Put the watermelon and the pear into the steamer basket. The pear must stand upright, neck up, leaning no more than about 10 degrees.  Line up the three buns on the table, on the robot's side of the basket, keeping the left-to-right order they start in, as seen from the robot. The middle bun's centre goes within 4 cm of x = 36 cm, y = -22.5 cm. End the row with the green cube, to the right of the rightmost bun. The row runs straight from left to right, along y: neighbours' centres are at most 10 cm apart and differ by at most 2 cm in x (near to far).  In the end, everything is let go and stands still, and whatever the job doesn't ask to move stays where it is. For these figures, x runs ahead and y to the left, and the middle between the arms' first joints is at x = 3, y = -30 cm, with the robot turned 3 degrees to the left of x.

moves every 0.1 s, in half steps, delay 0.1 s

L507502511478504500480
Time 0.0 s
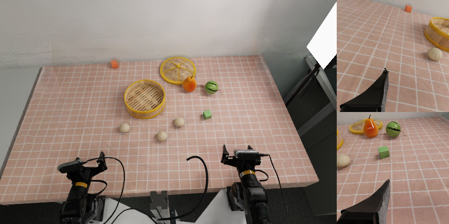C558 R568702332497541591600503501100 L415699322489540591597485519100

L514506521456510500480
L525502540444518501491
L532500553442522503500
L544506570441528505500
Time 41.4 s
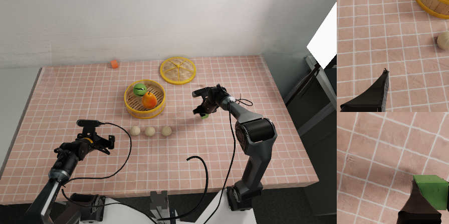C558 R537715381491598519592501539031 L424697342502582557600502493099

R389500413498466500505
R391510413498466500500
R411532433500474500500
R430548452502480500500
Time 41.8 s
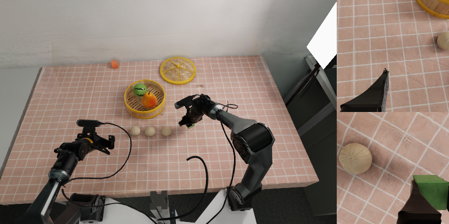C558 R519715366488598515583502556031 L424697342502582557600502493099

R460550477504490500500
R483548491
R496530500
R498514504
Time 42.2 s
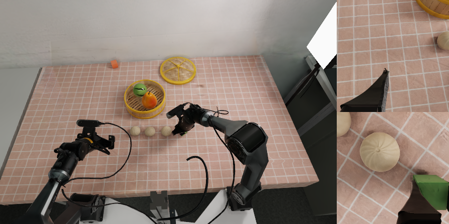C558 R512722361487598515579501562031 L424697342502582557600502493099

R498504504500500502530
R500502502500500500530
R500502502500500500517
hold
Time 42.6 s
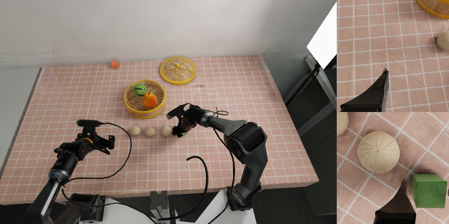C558 R512723362487598515579501561059 L424697342502582557600502493099

hold
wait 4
R504464494
R509428487502500502500
R529390460509500509500
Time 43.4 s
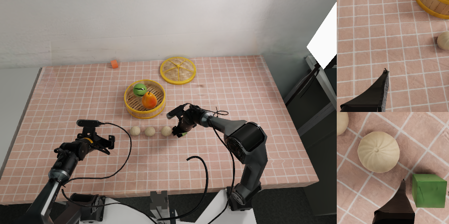C558 R512721361487598516579501561060 L424697342502582557600502493099

R545368439517500513500
R552390432513500511540
R549418436506500504540
R534458457500500500525
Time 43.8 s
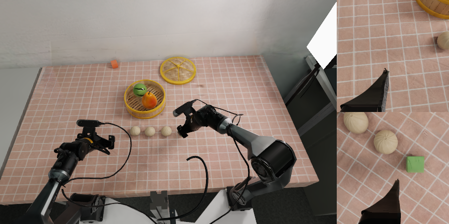C558 R517703355481595524579501562075 L424697342502582557600502493099

R520484476498500500506
R509498487
R507500491
R505500492
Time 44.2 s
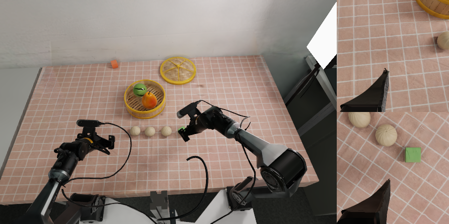C558 R521698350480595525579501562099 L424697342502582557600502493099

R505498492
R502500494
R502500496
hold
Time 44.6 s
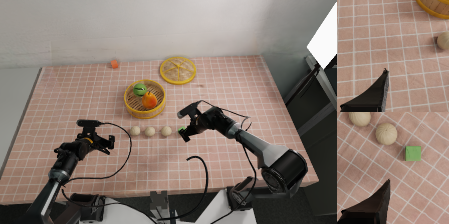C558 R521698350480595524579501562099 L424697342502582557600502493099

hold
hold
hold
hold
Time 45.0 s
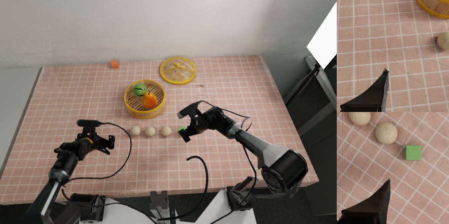C558 R521698349480595524579501562099 L424697342502582557600502493099

hold
hold
hold
hold
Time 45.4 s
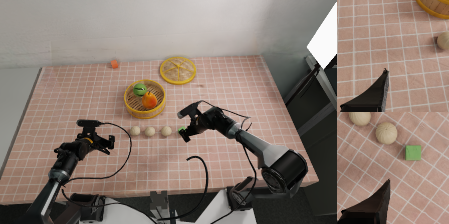C558 R521698349480595524579501562099 L424697342502582557600502493099

hold
hold
hold
hold
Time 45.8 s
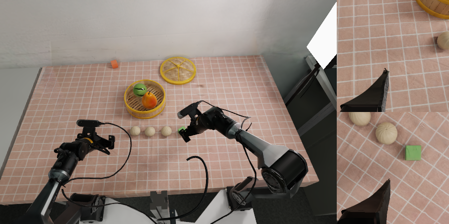C558 R521698349480595524579501562099 L424697342502582557600502493099

done
